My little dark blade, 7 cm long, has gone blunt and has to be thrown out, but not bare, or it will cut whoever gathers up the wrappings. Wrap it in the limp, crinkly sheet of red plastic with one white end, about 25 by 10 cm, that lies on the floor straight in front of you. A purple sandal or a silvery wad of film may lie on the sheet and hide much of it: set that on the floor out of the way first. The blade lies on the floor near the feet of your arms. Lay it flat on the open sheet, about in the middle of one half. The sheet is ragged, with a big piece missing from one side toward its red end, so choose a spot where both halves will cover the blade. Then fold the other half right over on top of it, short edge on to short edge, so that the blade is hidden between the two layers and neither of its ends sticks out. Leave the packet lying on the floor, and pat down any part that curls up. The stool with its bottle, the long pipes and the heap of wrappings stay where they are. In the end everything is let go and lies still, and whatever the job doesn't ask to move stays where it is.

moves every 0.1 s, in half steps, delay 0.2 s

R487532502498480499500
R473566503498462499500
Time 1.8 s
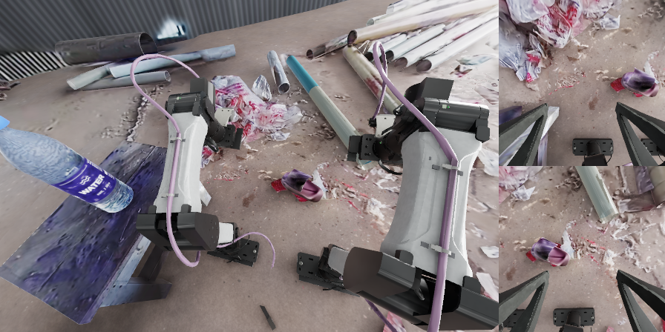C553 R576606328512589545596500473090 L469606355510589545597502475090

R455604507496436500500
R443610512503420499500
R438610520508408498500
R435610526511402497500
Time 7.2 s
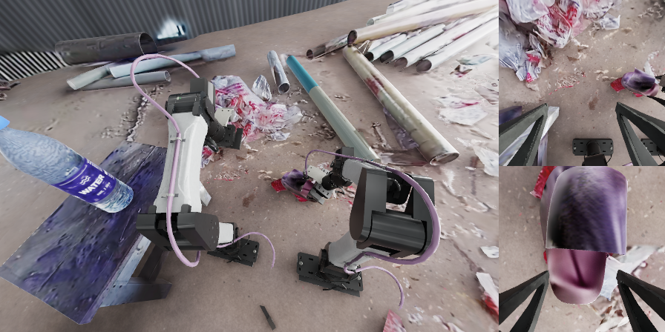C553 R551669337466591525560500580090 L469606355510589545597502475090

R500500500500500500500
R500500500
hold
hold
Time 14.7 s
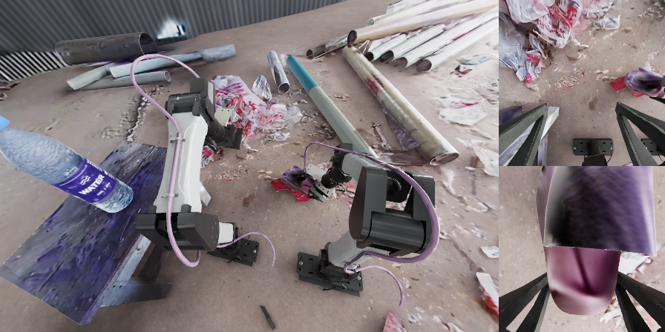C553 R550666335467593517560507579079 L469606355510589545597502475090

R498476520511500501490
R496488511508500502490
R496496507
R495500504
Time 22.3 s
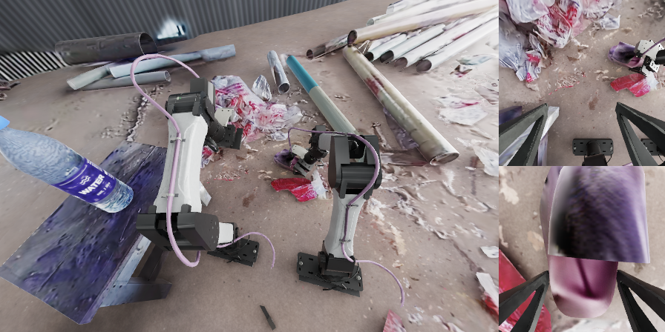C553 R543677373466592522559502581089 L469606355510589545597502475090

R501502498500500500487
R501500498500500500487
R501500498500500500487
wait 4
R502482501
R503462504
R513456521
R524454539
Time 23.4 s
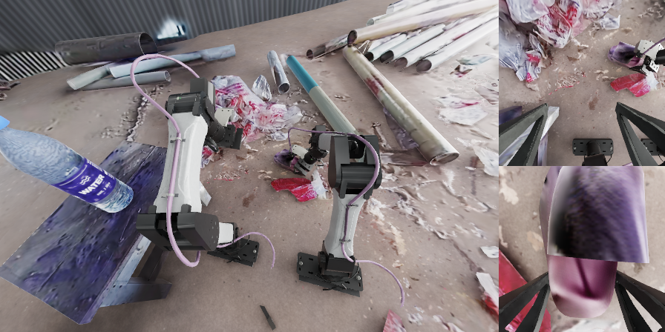C553 R543677373466592521559503581081 L469606355510589545597502475090

R533468555
R536490550
R530512533
R520520518
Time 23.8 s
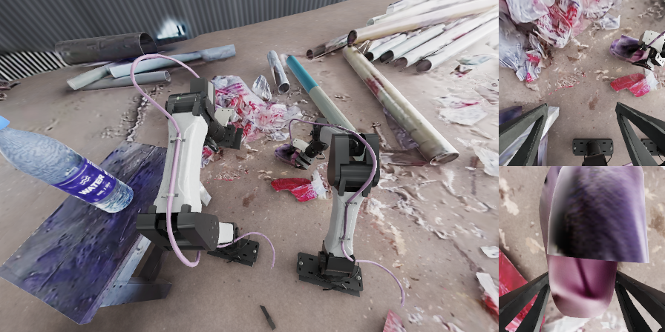C553 R546672381467592523558501581081 L469606355510589545597502475090

R510520510
R505516512
R506506515
R505506512
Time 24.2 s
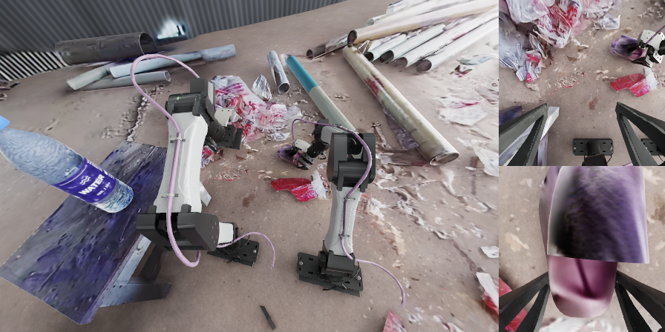C553 R548676381466592520558504581081 L469606355510589545597502475090

R506504510
R506504510
R504504509
R504504509
R504504509
R505502507
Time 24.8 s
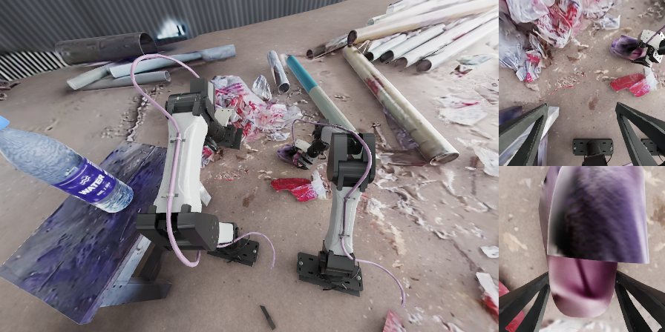C553 R548677382466592521557503582081 L469606355510589545597502475090

R503502506
R501500503501500498514
R498498499498498499510
R499498497498500499508
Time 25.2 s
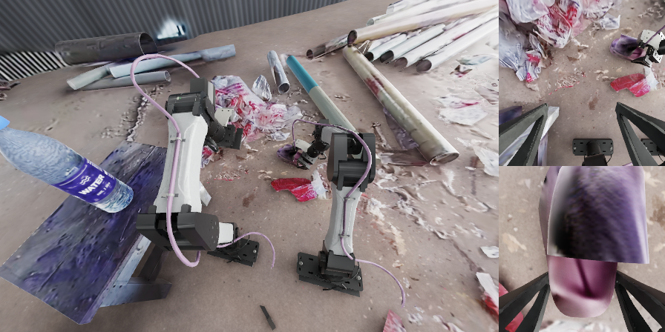C553 R548677382466592521557503582081 L469606355510589545597502475090

R498494495
R499456490
R499422490
R505384471496502495500
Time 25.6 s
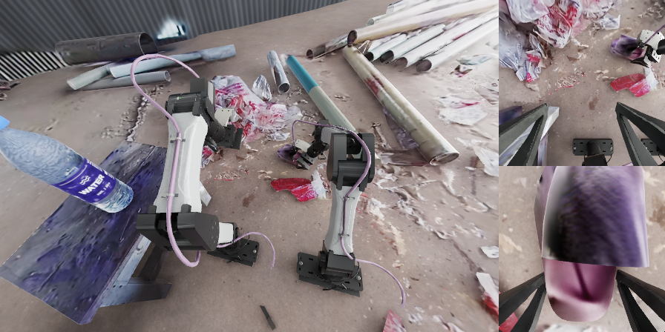C553 R548677383466592521557502582089 L469606355510589545597502475090

R511354449494504494500
R492364399491508491494
R476382363491510488494
R458426330487512486493
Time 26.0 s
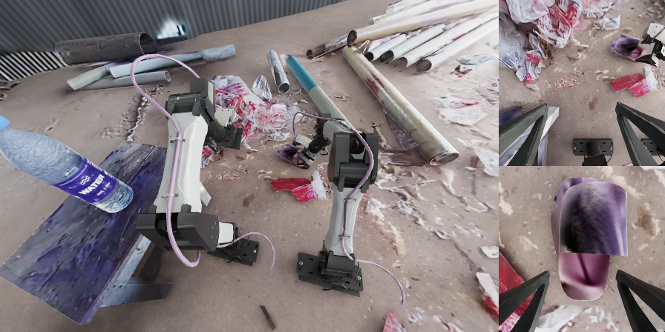C553 R549664380466592521558503581087 L469606355510589545597502475090

R444460322485512487500
R442480330485514487494
R447482337488514484495
R452478345493516484494
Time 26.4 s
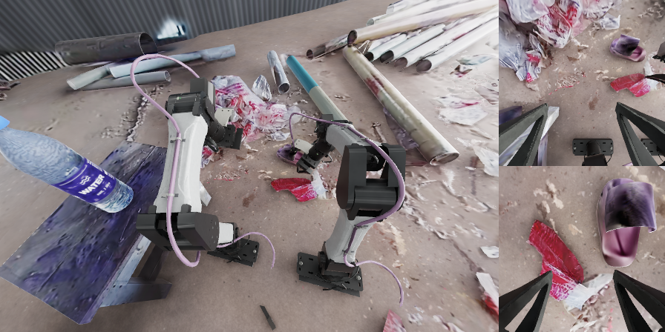C553 R540656353471594516561506579079 L469606355510589545597502475090

R453476343493518484500
R454480341493518484494
R457486336488520484500
R459494332486522483494
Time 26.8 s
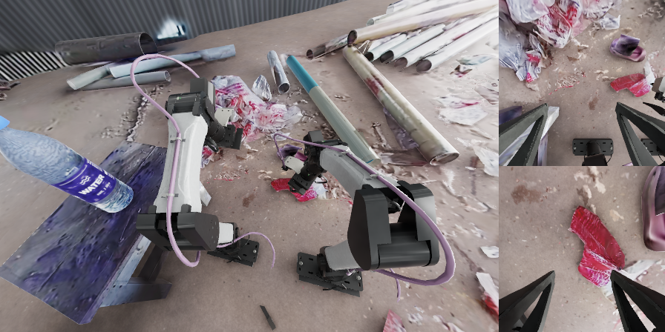C553 R529652331475596516564504577072 L469606355510589545597502475090

R462498332485524482500
R465504338485526482495
R471508348485530482500
R475512357486534481495
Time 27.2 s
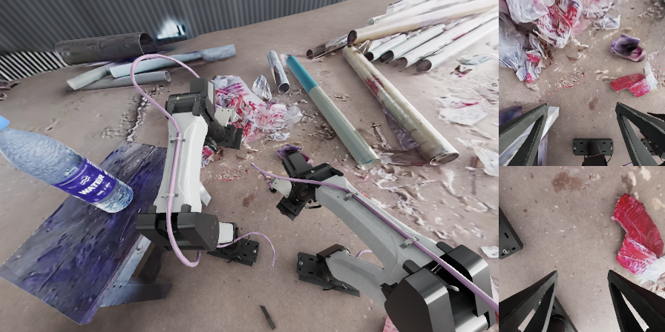C553 R516650306479597512564504577065 L469606355510589545597502475090

R475514364488536480500
R481516370491538479494
R487518376496540479500
R494520380497542480495
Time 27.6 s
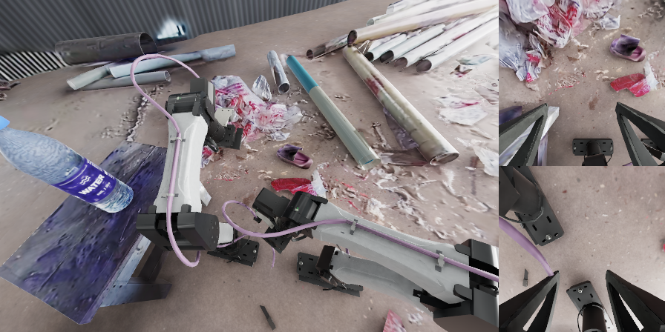C553 R504650281484599505564507577059 L469606355510589545597502475090

R496518385503542483500
R496514388504542489495
R489512388506540494500
R485512388505538498494
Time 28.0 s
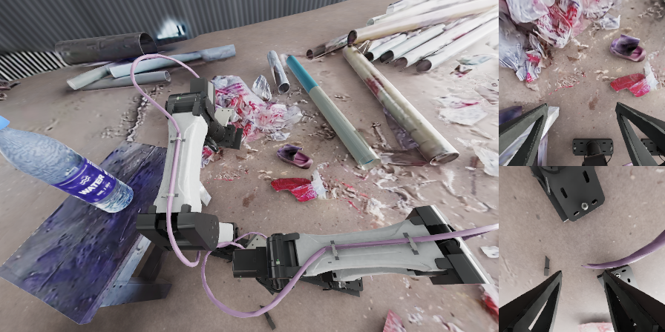C553 R502656257497600500569502572053 L469606355510589545597502475090

R479516387503536499500
R482536410502534501494
R485554429500530500500
R491566463499526502500
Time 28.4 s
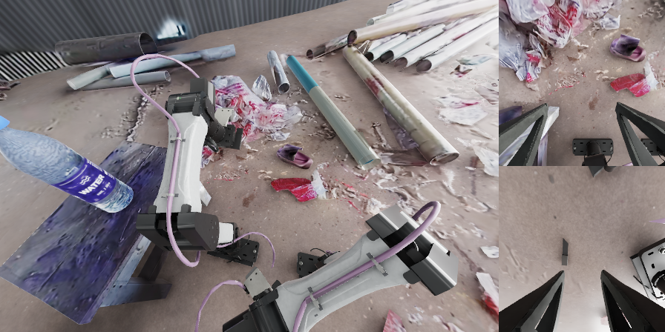C553 R499661236502600501576498565046 L469606355510589545597502475090

R497572485500520500500
R505550503502512501500
R505522507503506502500
R504502509504504505500
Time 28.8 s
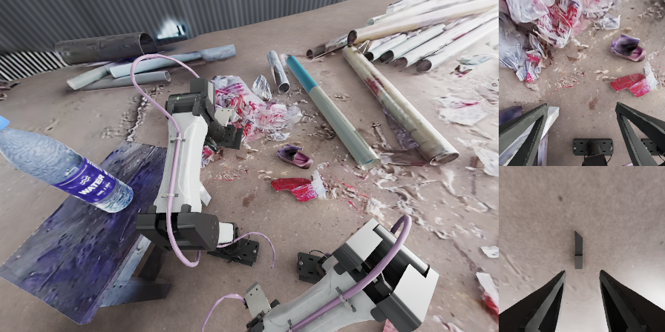C553 R498672230504600498582498557045 L469606355510589545597502475090

R508498514505502503500
R513498519509502500500
R516498520510500499500
R516496520510500499500
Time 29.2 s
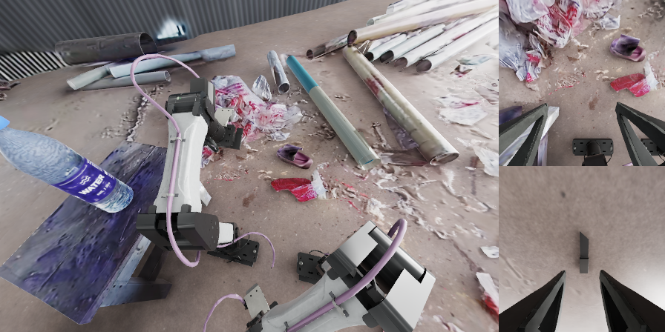C553 R496673229502600496583501556045 L469606355510589545597502475090

R514494517509500500500
R508494514506500501500
R504496509
R502500505
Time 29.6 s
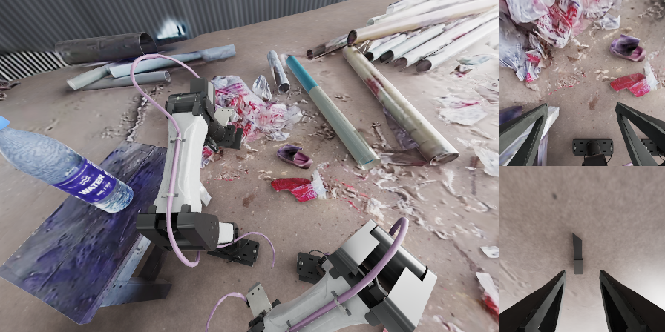C553 R498673231502600499583499556045 L469606355510589545597502475090

hold
hold
hold
hold
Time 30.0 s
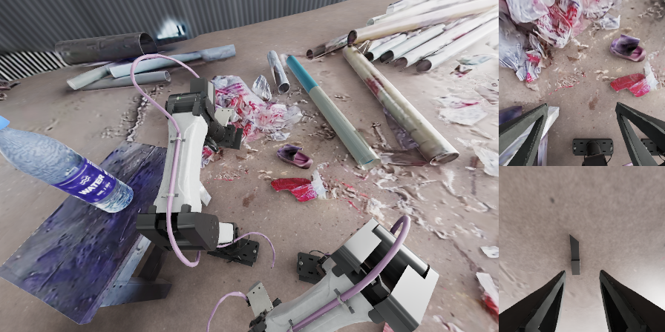C553 R498672232502600500583498556045 L469606355510589545597502475090

R497504498
R493510496
R491512495
R490516494
R488520493
R488520493
R488522493
R490522494
